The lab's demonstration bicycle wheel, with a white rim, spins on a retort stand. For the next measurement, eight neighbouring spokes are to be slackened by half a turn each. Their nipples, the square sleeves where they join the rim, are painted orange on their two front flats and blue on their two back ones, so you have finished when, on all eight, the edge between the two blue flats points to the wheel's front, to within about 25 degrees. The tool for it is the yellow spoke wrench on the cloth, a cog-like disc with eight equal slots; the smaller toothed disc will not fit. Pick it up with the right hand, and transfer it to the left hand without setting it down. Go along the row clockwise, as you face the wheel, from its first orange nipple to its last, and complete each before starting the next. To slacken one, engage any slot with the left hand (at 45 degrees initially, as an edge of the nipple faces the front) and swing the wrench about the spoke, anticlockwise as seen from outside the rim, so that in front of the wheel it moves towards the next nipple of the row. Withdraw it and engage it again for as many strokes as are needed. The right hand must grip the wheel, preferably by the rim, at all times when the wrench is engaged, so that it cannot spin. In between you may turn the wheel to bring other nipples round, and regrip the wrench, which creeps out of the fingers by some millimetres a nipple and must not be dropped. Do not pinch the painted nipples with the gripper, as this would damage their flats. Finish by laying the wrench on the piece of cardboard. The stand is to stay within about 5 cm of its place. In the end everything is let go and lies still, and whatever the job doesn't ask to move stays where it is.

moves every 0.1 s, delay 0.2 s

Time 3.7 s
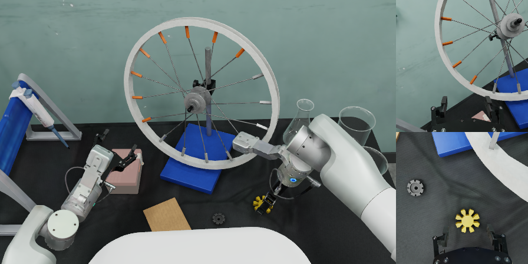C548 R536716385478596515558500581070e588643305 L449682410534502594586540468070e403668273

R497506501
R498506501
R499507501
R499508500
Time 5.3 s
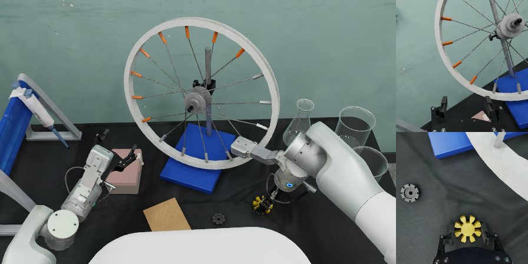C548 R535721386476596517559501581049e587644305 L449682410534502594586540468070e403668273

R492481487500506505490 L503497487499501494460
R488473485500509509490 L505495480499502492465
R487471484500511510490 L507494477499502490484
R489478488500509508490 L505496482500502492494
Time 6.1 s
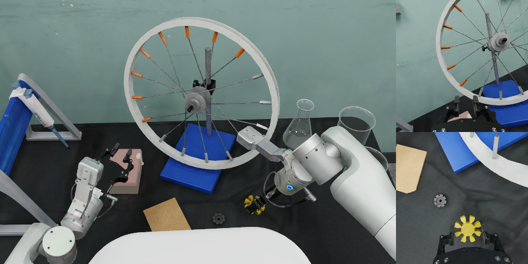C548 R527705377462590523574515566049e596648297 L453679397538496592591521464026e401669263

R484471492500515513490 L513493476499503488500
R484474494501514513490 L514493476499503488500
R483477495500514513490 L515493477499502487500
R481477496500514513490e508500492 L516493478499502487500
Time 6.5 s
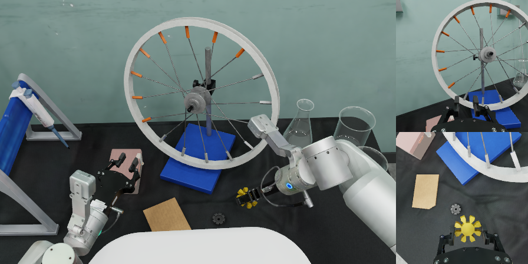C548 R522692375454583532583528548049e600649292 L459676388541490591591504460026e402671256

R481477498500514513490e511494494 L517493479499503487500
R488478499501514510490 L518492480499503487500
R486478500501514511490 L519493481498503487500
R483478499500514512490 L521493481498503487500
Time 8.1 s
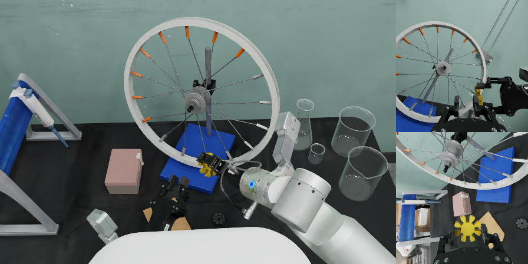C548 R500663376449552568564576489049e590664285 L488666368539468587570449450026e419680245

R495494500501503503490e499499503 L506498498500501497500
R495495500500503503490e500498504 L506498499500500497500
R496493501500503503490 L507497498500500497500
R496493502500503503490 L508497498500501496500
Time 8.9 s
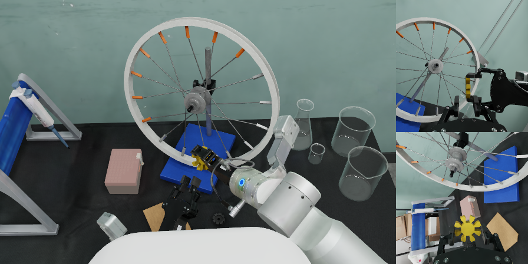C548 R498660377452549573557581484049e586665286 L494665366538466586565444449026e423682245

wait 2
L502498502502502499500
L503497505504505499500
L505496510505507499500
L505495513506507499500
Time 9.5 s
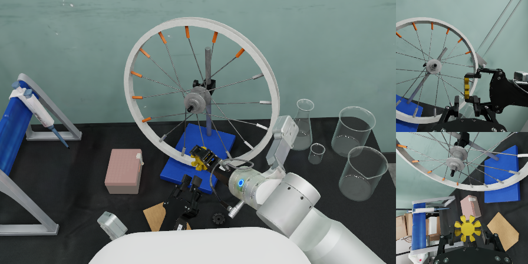C548 R497660377452548573557581484049e586665286 L495664367542462583561444444026e423682248

L505493514505506499500
L505494513503504499500
L505494511502503500500
L505496509
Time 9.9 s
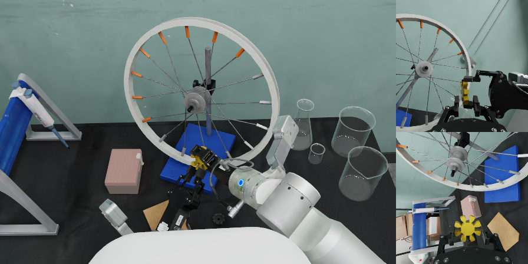C548 R497659377452548573557581484049e586665286 L497661372546457577556447436026e424682254

L504497507501502500500
L503499505
L503500505
L504498505
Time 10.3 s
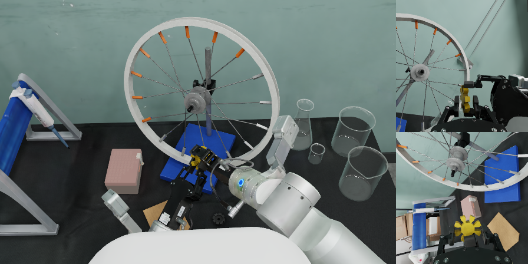C548 R497659377452548573557581484049e586665286 L498660375548455575554448434026e425682258

L505497506
L504499504
L503501501500501501475
L502502500500501501475
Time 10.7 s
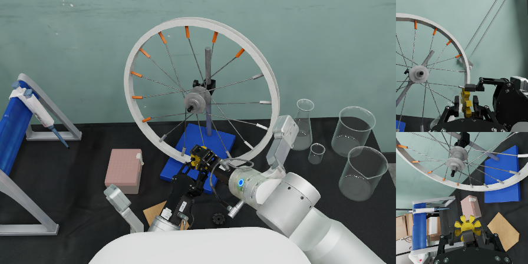C548 R497659377452548573557581484049e586665286 L499659376548455575554448434021e425682260

L502501500500501500485
L502501499500501500492
L502501499500501501492
L501501499500501501492
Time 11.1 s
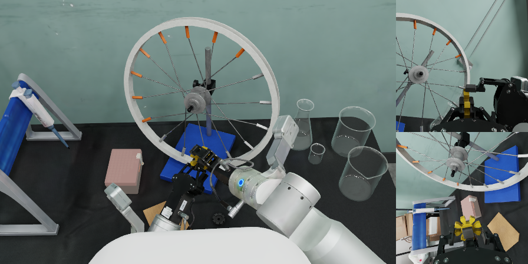C548 R497659377452548573557581484049e586665286 L499659377548455575554448434009e426682260

hold
hold
hold
hold
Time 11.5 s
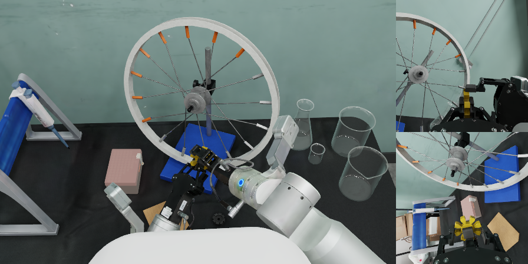C548 R497659377452548573557581484049e586665286 L499659377549455575554448434009e425682260

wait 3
R500500500500500500518
R500500500500500500518
R500500500500500500514
L497499502
L498499502
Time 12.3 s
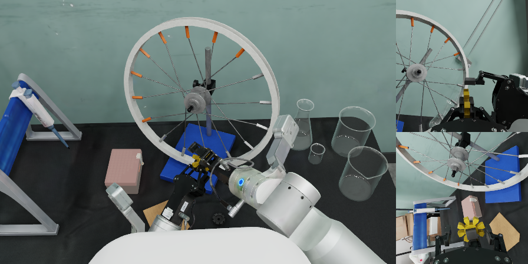C548 R497659377451548573557581485065e586665286 L500659376550455574554449433009e425682260

L498499502
L498498501
R507496492500501499500 L498498501
R514490484500501498500 L498498501
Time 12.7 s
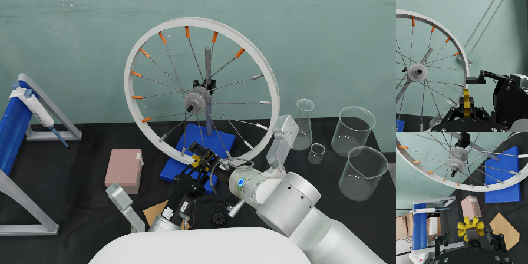C548 R497659377452548573557581484065e587665286 L500660376550456575554448433009e425682260

R526489488500502493500 L493497505502498502492
R535491496500504487500 L487496509503496505492
R526492500501503490500e519480508 L488497508503496505492
R522495508501503489500e516477512 L484495512505495507492
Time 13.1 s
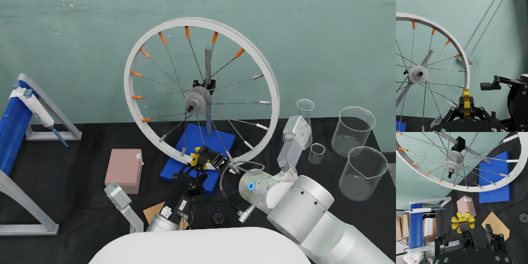C548 R507657373459553574564574481065e591662286 L497659378549456575557451434009e424682261

R527502514500504484500 L477493519507493511492
R519500513501503489500 L480495516505494508492
R517501514501503490475 L481495516505494508492
R521505517500504486475e507476516 L479496521506493511492
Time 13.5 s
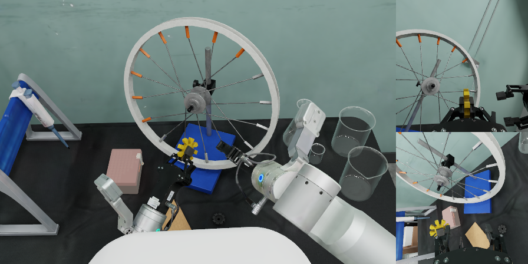C548 R515655377471558577574564480065e595655291 L490657383548456576567462436009e421681264

R516502514500504489482e509475514 L480495518505494508492
R516500515501504489500 L482495519505494508492
R518503517501504486500 L480497523506493510492
R513503513500503489500 L481496520505494508492
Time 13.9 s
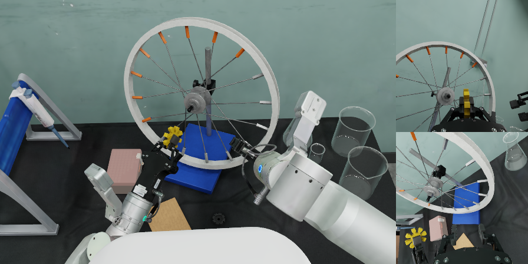C548 R521657383485561578582552476041e597647296 L484656390547457577576476440009e419679268

R515500515501503488500 L483496521505494508492
R518501518501504486500 L481497526506493510492
R516501515500504488500 L482496523505494508492
R515498516501504488500e498460515 L484496524505494508492
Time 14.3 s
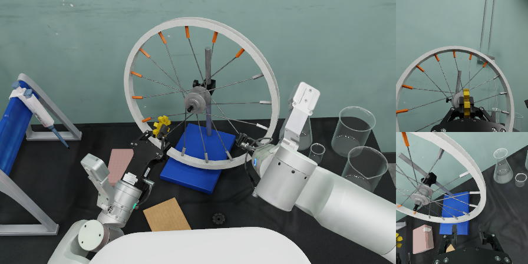C548 R526660388499562578589537472040e597635302 L476654399546457578583491446009e417677273

R515499517501504487500 L483497529506493510492
R512499515501503489500 L484497526505494508492
R512499515501503489500 L485497527504494508492
R513502516500503487500 L485498531505493509492
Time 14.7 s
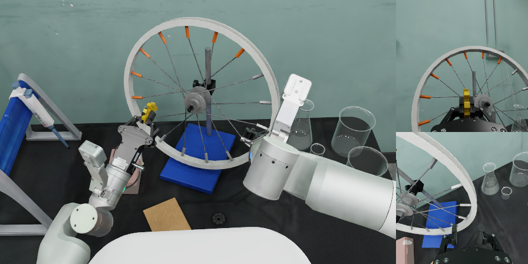C548 R532661395514560579592521467040e594620309 L468653409545458579588506454009e418674282

R512500515501503488500 L486497529505494508492
R508498512501503491500e485475509 L489499528504495508492
R506500509500502493500e487479507 L490500526504495507492
R504498508501501494500 L492499524504496506492
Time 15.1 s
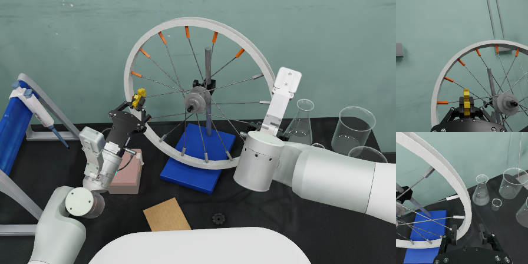C548 R536662399525557578593509464040e590613312 L463653419543458580590519461009e420670290

R504499506501501496500 L494500519503497505492
R503500504 L496500514502498504492
R502500502e494485502 L497500511501498503492
Re494482502 L498501510501498503492
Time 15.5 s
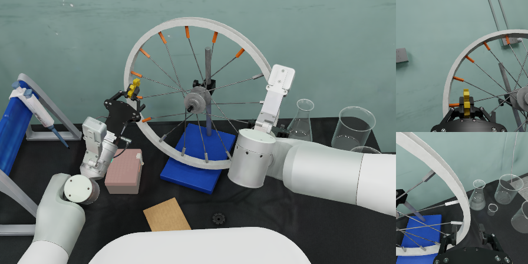C548 R537662402529555578593505463040e587608313 L460652427542457580590527467009e422666297

R501496501 L498500509
L498500508501499502492
L499500507
Re495490501 L499501507501499502492
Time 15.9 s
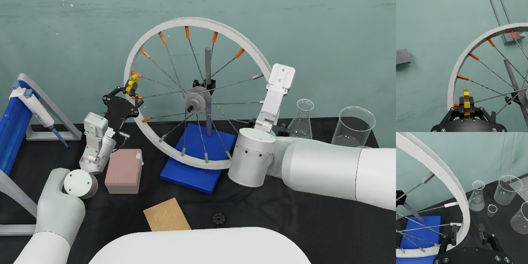C548 R537661402529555579593504463040e585603314 L458652431542458580590530469009e424664301

Re495488501 L499501507501499502492
R500498501 L500500504
R500500500
hold
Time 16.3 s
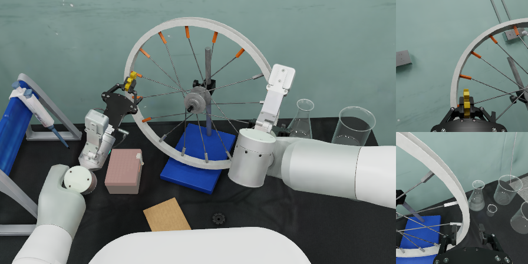C548 R537661402529555578593504463040e585602314 L457652433541458581590532471009e426662303

hold
hold
hold
hold
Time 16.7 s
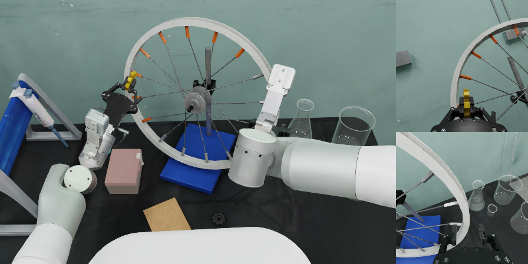C548 R537662402529555578593504463040e585602314 L458652432542458580590532470009e426662303

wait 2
R502503505
R503505509500500499500
R506508512
R505509512
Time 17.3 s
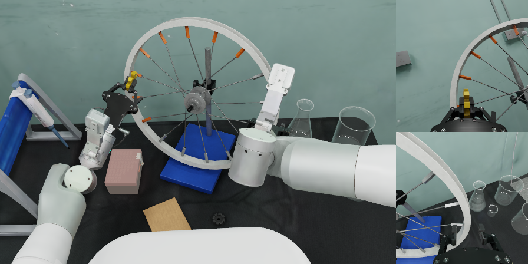C548 R537662403529555579593504463040e584602314 L458652432542458580590532470009e426662303

R505507509
R504506507
R503505506
R504505506
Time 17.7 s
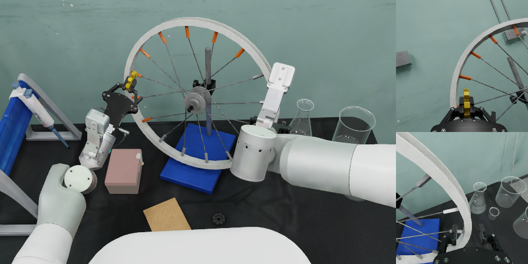C548 R538665407529555579593504463040e583603315 L458652432542458580590532470009e426662303

R504505506
R503503505
R502503504
R502504505
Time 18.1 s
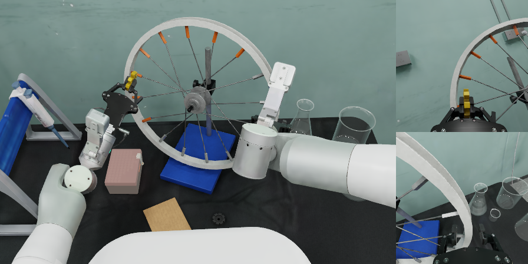C548 R539666409529555578593504463040e583604315 L458652432542458580590532470009e426662303

R503503503499500500460
R502502501499501500460
R502500501500501500472
R500499501501500500487
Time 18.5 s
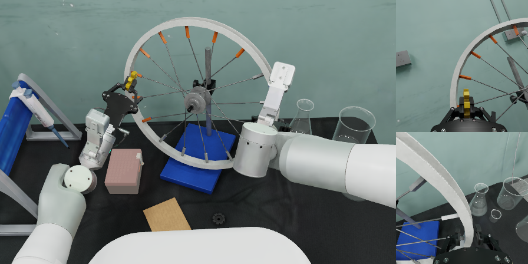C548 R540667410529555578593503463014e582605315 L458652432542458580590532470009e426662303

R500499501501500500486
R500499501500500500486
hold
hold
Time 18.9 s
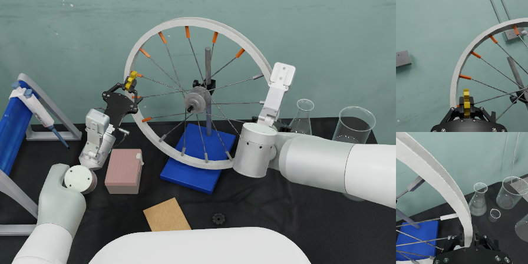C548 R540668410530555578593503463014e582605315 L458652432542458580590532470009e426662303

hold
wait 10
Le489491504
Le480481509
L502499499501501503492e477473513
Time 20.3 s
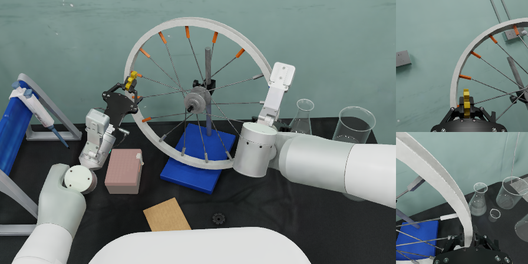C548 R540668410530555578593503463014e582605315 L457653433540458581591530471009e424660304

Le481469516
L492498502e484464518
L481493504502496499492e487458521
L476491506502495498492
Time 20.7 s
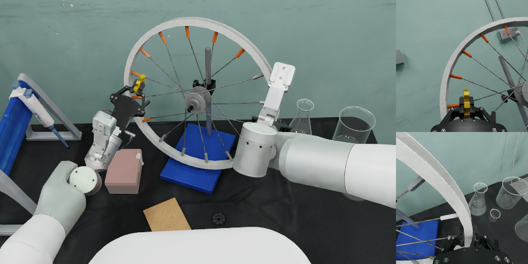C548 R540668410530555578593503463014e582605315 L464655431546460579588534466009e419654307

L473492506501494498492e490469514
L471492507501493497492e490472512
L474492506501494498492
L472493507501494498492
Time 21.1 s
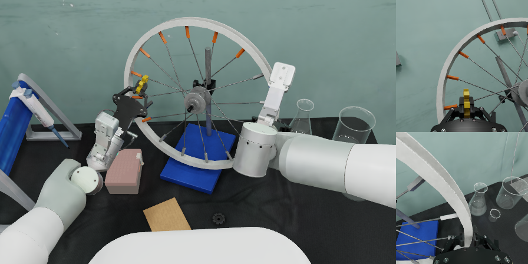C548 R540668410530555578593503463014e582605315 L465655431547459578587534466009e418650310

L469492508500493496492e492485505
L470491508500493496492e492485505
L472491506501494498492
L468492507501493497492
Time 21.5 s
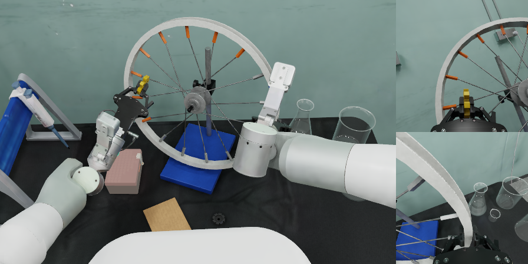C548 R540668410530555578593503463014e582605315 L466655431548460578587535465009e418647311

L468492508501493497492
L478495506500495498492
L488498503500497498492
L493499501
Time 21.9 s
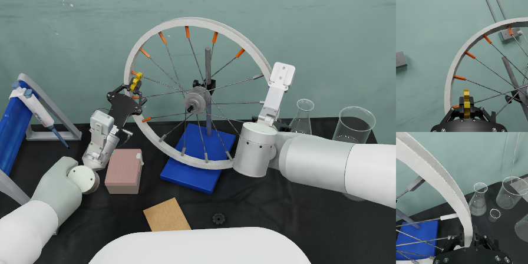C548 R540668410530555578593503463014e582605315 L460653432543458580589533470009e417645312

L496500501
L497500501
L498500500
hold
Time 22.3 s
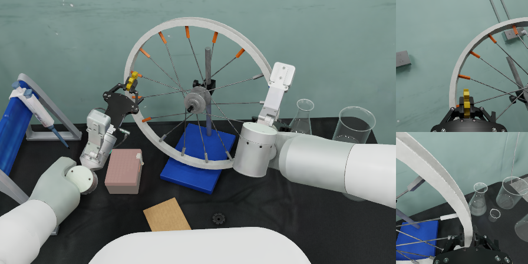C548 R540668410530555578593503463014e582605315 L458653433542458580590533471009e416645312

hold
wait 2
R499505500502501503490
R498511499503502507490
R496517498504502509490
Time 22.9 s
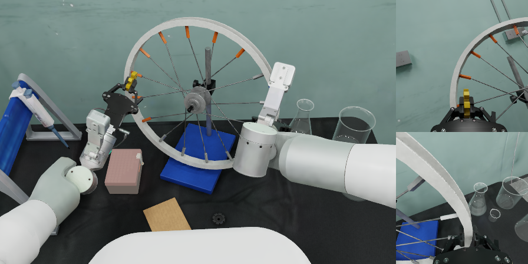C548 R540668410530555578592504462014e582606315 L458653432541457580590532471009e416645312

R496519497505503510490
R494521497506503512490
R492523497506503513490
R490524498506503514490
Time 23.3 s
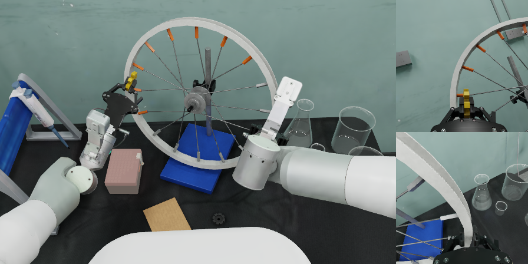C548 R538676409525555580589520459014e584612315 L458653432541457580590532471009e416645312

R489525498506504514490
R486525499506504515490
R485526500506504515490e498537494 Le500506497
R483525501507504515490e495540493 Le500506496
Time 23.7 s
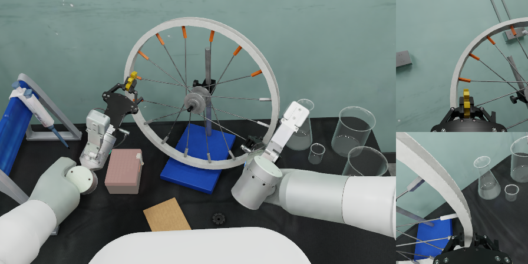C548 R533687407518552583579543456014e584624313 L458652432542457580590533471009e416645311

R482524501507504516490 L497502502
R481522502507504515490
R481521503507504515490
R480518504506504514490
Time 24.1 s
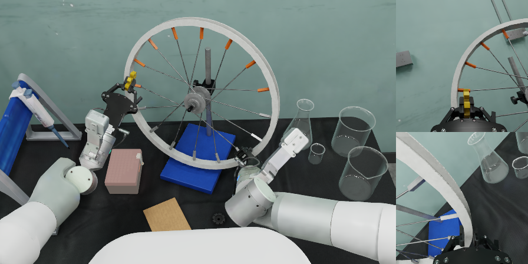C548 R527695407512549587567561457014e581636311 L458653432541457580590532471009e416646311

R482516504505504513490
R489509503504503508490e489526490
R491506503503503507490e489524489 L501500502
R490506503503503507490 L502499503
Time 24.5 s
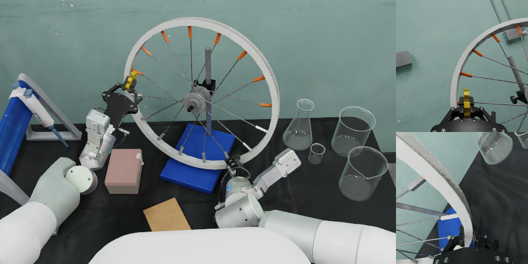C548 R520702408508544589553574458014e576648307 L458653433541457580590532471009e417646311

R490506503503502507490 L502498503
R494503503502501504490 L501497502e503505499
R496502502502501503490 L501497503e506506499
R495502503502502504490 L499498504
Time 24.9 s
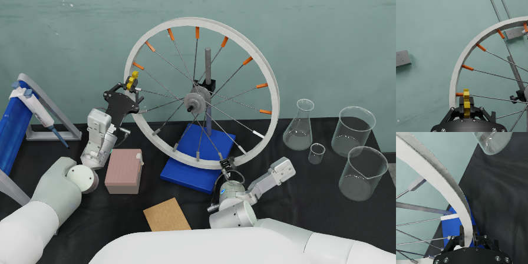C548 R517704409507542590546579459014e572653305 L459652434542458580590533471009e418647311

R495502503502502504490 L501499505
R495502503502502504490e492512492 L502498504501500500492
R497500502502501503490e495510493 L503496505
L503494504
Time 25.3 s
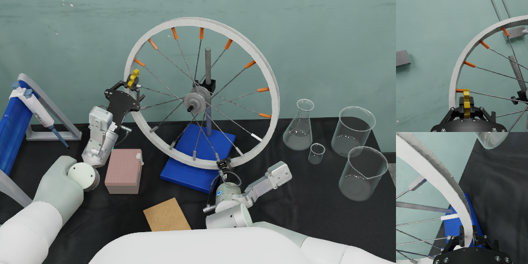C548 R515706409506541591542582460014e570656304 L459653435542458581590533471009e420648312

R501498501 L502495502
R501498501 L500495500
R501498501 L499496500
R501498501 L499496500
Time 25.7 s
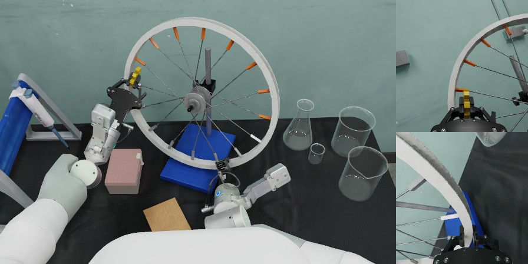C548 R514706410506541591541583461014e569658302 L460653436542458581590533471009e423648313

R501498501 L500496499
R501498501 L500496499
R501498501 L500497499
R501498501
